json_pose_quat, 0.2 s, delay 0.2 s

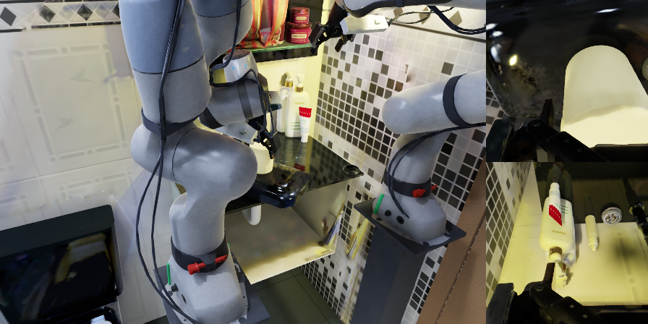R 356 -248 584, 49 -1 -87, 2 100 0, 88. L 296 -2 308, 13 -30 -95, 90 43 -1, 88. Camera -545 455 836, 78 -37 -51, -42 -91 0
{"right": {"position": [0.356, -0.248, 0.584], "rotation": [0.252, 0.011, 0.968, -0.003], "gripper": 0.088}, "left": {"position": [0.296, -0.002, 0.308], "rotation": [0.136, 0.527, 0.834, -0.091], "gripper": 0.088}}

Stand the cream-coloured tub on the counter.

{"left": {"position": [0.303, -0.006, 0.301], "rotation": [0.132, 0.530, 0.833, -0.085]}}
